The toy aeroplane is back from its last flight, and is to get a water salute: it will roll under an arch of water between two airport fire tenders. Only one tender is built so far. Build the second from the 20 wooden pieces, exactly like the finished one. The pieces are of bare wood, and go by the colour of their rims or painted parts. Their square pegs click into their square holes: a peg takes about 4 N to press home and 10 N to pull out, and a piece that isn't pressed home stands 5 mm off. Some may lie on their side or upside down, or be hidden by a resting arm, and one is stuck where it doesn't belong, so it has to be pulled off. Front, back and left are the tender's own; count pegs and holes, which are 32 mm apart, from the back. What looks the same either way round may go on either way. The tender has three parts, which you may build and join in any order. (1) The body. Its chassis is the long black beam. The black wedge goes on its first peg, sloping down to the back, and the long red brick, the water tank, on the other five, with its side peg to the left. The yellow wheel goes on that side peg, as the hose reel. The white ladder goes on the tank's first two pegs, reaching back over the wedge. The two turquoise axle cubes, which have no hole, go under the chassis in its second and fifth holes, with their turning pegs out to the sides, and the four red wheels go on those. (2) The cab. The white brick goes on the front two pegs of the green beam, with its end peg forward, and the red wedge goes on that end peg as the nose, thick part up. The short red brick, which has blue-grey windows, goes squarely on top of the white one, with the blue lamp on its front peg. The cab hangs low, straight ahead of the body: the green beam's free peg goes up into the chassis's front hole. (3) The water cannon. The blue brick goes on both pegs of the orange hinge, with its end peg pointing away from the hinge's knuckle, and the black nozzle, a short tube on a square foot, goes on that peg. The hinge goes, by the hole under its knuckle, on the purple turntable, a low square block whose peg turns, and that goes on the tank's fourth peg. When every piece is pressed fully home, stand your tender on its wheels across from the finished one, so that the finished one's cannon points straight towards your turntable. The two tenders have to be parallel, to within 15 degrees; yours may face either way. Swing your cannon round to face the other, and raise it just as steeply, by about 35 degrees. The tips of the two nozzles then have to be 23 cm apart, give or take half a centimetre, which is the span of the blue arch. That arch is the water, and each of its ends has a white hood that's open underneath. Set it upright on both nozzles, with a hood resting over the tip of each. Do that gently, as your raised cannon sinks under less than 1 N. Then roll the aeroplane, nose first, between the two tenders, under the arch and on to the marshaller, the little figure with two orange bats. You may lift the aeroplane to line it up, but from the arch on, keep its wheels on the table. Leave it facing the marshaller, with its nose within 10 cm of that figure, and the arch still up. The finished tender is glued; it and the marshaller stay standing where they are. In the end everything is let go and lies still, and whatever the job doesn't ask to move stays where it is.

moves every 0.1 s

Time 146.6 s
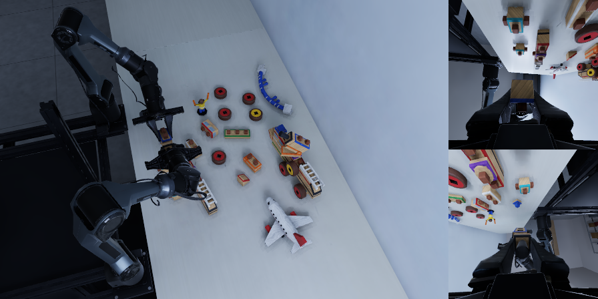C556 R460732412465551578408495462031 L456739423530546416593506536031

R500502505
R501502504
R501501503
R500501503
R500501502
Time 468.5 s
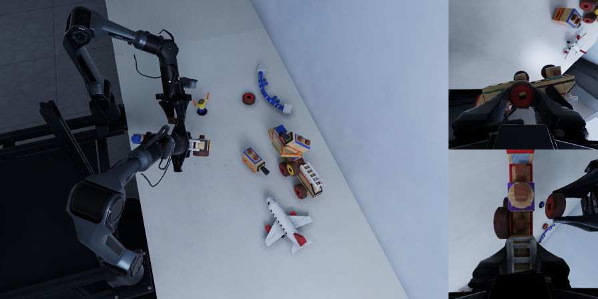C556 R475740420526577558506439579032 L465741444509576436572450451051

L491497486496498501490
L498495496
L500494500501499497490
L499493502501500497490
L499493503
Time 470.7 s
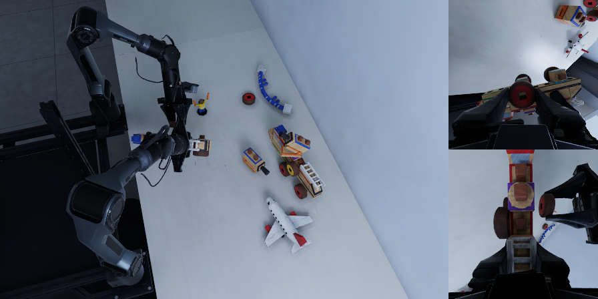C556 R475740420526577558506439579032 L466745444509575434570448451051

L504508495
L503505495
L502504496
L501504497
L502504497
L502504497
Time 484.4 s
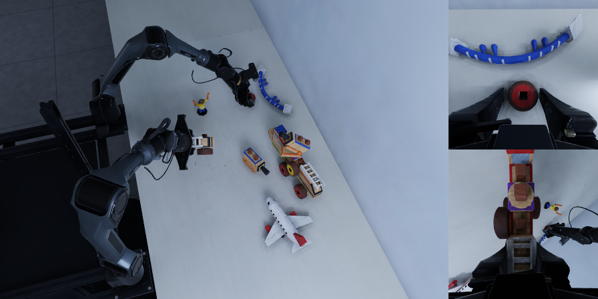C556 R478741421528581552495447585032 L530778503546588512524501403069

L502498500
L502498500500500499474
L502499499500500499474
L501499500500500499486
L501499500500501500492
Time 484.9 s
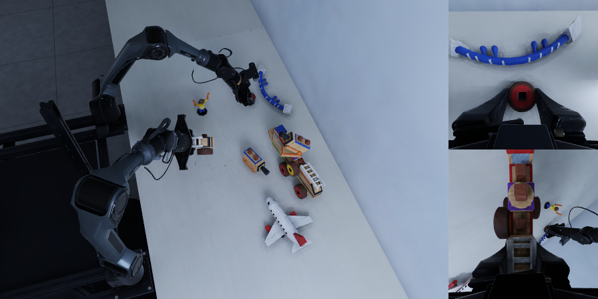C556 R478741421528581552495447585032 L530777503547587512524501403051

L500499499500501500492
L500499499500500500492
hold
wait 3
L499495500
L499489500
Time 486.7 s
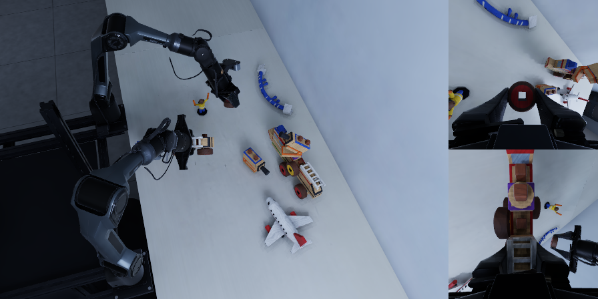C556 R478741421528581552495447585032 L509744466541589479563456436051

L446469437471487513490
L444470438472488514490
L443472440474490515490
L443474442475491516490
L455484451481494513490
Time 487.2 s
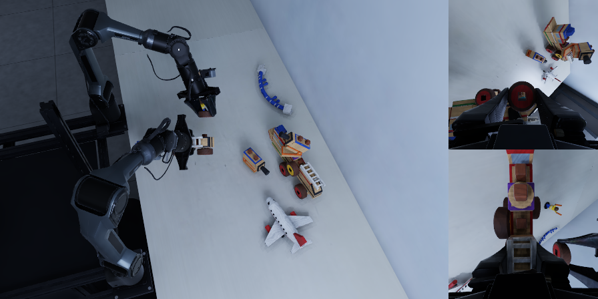C556 R478741421528581552495447585032 L489731443532583454580450466051

L467494460487496510490
L481502473493499506490
L489505483497500504490
L495504491
L497503495
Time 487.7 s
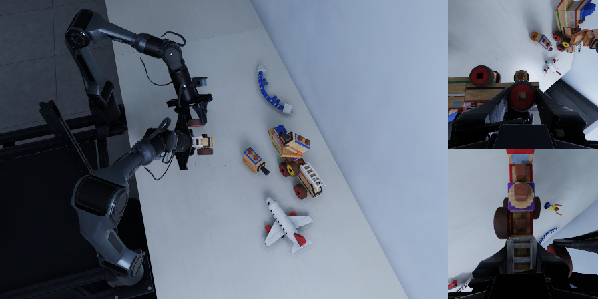C556 R478741421528581552495447585032 L483731434528581448584453473051

L497503497
L497503498
L497503498
L497503498
L498502498
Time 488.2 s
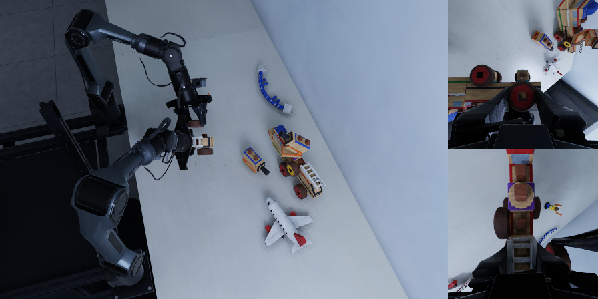C556 R478741421528581552495447585032 L482732433528581448584453472051

hold
hold
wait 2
L506506506500500499490
L513514512
L518522514500500497490
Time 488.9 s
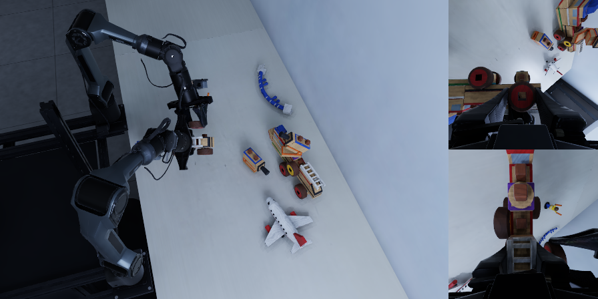C556 R478741421528581552495447585032 L484733434528580447583452472051

L521528514
L514523506
L508515498
L503507497
L502504499
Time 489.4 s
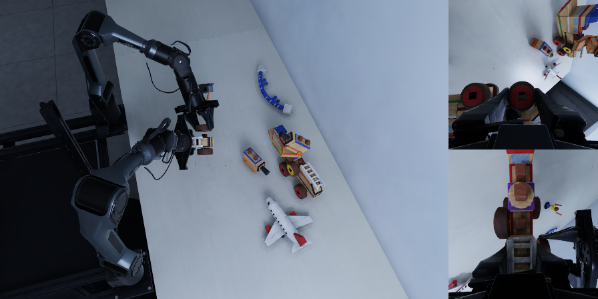C556 R478741421528581552495447585032 L488740436530579447582450473051

L500503500
L500503500
L500503500
L500503500
L500503500
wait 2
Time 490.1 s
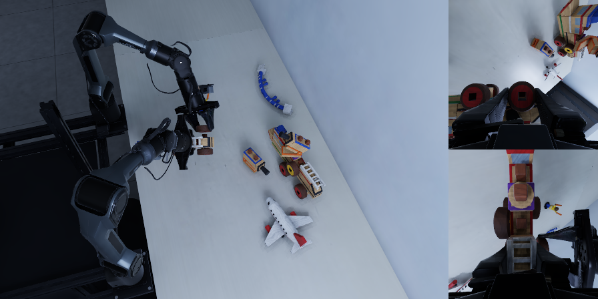C556 R478741421528581552495447585032 L488741436530580448583451473051

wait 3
L500501498
L500502497
L500503497
L500503497
L500502496
L500502496
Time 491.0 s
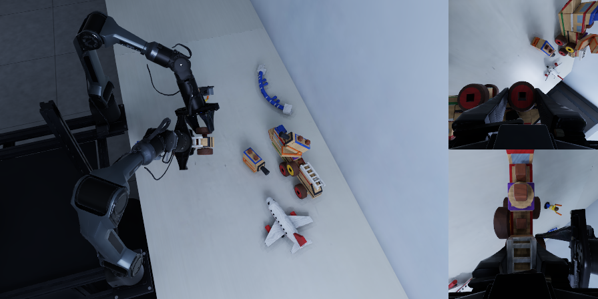C556 R478741421528581552495447585032 L488742434530580448583451472051

L500502497
L500502499
hold
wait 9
R499496504502499498490 L498502495499501501490
R499491508503498497490 L496505490
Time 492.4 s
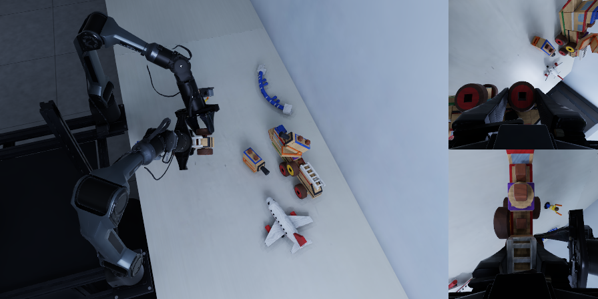C556 R478741421528581552495447585032 L488742433530580447583451473051

R499486512506497497490 L493506488499502503490
R499481515508497496490 L490506487499503504490
R500477518510496495490 L489506487498504505490
R500474520511496495490 L488506486498504505490
R500475519511496495490 L488505487498504505490
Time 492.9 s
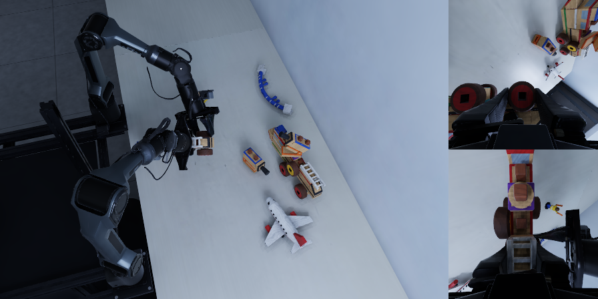C556 R478741421528581551495448585032 L488743432530579447583451473051

R500475519510496495490 L488505488499504504490
R500475519510496495490 L488504489499504504490
R500475519510496495490 L488504489499504504490
R500475519511496495490 L488504490499504504490
R500475519511497495490 L489504490499504504490
R501484512507498497490 L494500497499502502490
R502493505503499498490 L499497505500500500490
R502497502501500499490 L501495508501499499490
R503501499500501500490 L503493512501498498490
R502500499 L503494511
R502501499 L503495510
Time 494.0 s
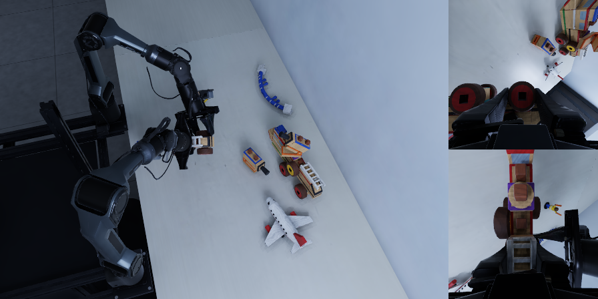C556 R478741421528581552495447585032 L488743432530579447583450473051

R501502498 L502496509
R501502498 L502496509
R501502498 L503496509
R501502498 L502496509
R501502498 L502497507
R500503497 L501498505
R500503496 L501499504
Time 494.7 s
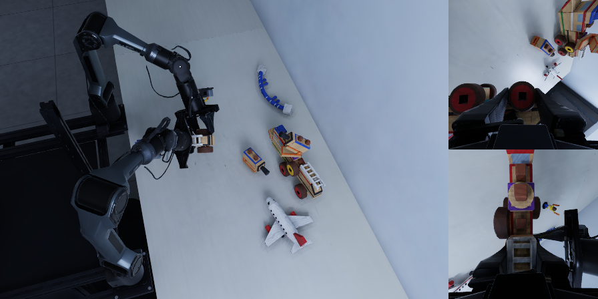C556 R478740422528580553494446584032 L488742433531579447583450474051

R500504496 L501499503
R500504496 L502499502
R500503496 L502499502
R500503496 L502499502
R500503496 L502499502
R501503496 L502499502
R501503496 L502499501
R500503497 L502499501
R500503497 L502499501
R500503497 L502499501
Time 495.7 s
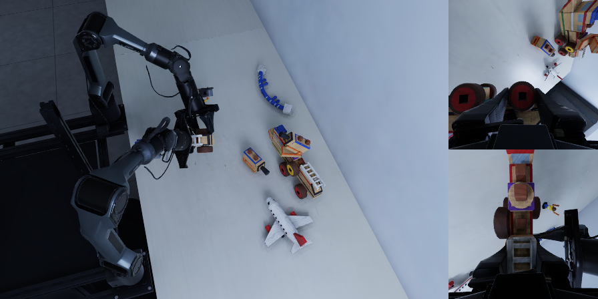C556 R478740423528580553494446584032 L488742433531579447583450474051

R501502497 L502499501
R501502497
R500502497 L502499501
R500502497
R501502497
R501502497
R500502498
R500502498
R500502498
R500502498
R500502498 L499500499
R500502498 L499499497499500500490
R500502498 L499499497499500500519
R500502499 L499499497499501500519
L499499497499501500512
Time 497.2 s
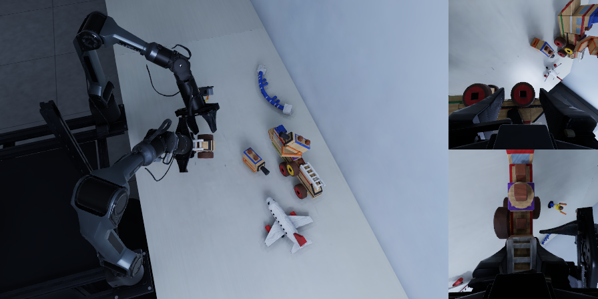C556 R479743419528583548498450587032 L489742435531580448583451474068

R498494510503497498490 L498499493
R497490514505497498490 L497499492
R498491513505497498490 L497499492
R499492511504498498490 L497499493
R499495507503498499490 L498499494
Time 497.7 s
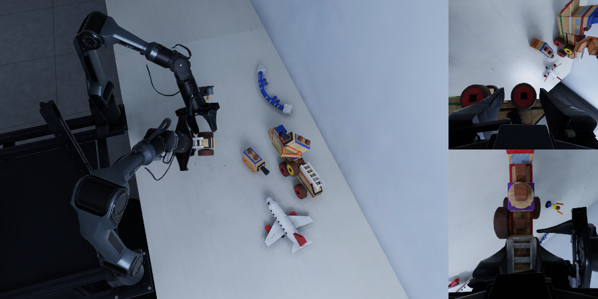C556 R479741420528581551496448585032 L489742435531580448583450474069

R499498503 L497495498
L495490504
R502505498499506505490 L493483511500499500500
R506508497499512510490 L492478516
R510518489497523520490 L498481522503497496500
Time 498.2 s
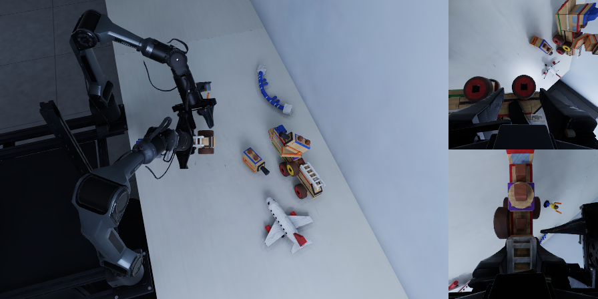C556 R479741422528581551502447585032 L486737436531579447582450473069

R513527480494531527490 L502485525504496494500
R511531474491536532490 L504491519504497495500
R508532472490537534490 L503497512503498497500
R502528474491537536490 L502500507
R498525476491537536490 L502500506
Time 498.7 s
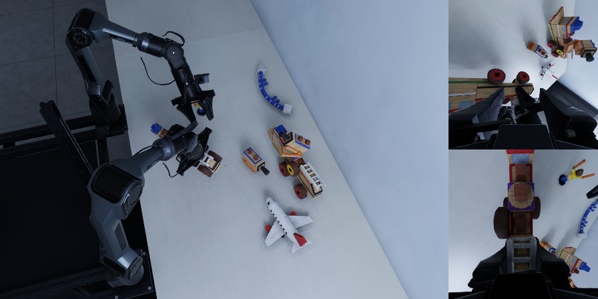C556 R484752414512594533559467573032 L486734440535579449581447474069

R494523479491536536490 L502500506
R491523481491535536490 L502500506
R491524486494523526490 L501500505
R491523490496512516490 L501501503
R492518494497504508490
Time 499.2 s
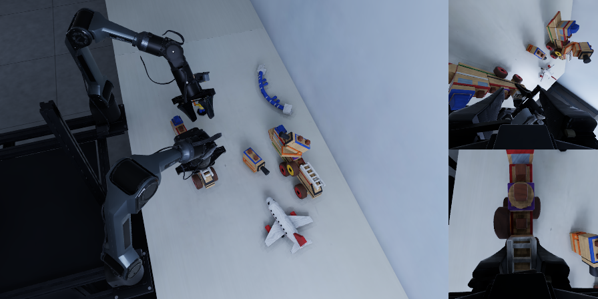C556 R484760410492596526588495547032 L487733441536579450580447474069

R492515494497501505490
R493511494498500504490
R492508493498500504490
R492506493498500504490
R492505493498499504490
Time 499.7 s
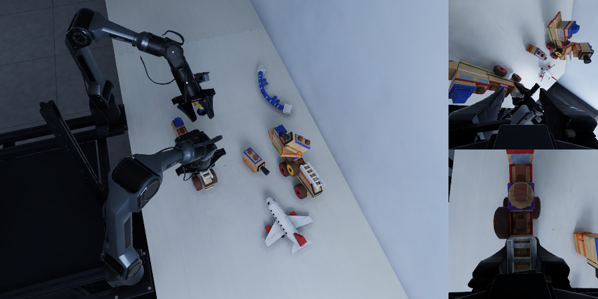C556 R483762410491596526589496546032 L487734442536579451581447474069

R492505493498499504490
R492505494498499504490
R494504494498499504490
R496503495498500503490
R497502496
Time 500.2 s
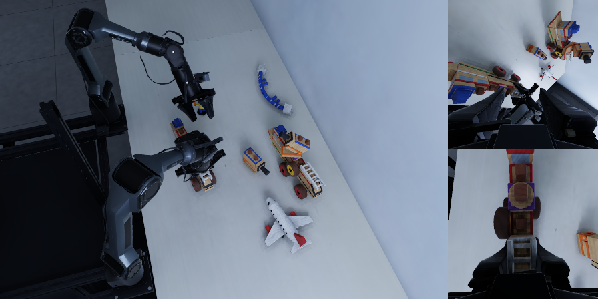C556 R483763409490596526588497546032 L487734442536579451580447474069

R497501497
R498501498
hold
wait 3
R499502500
R497505499
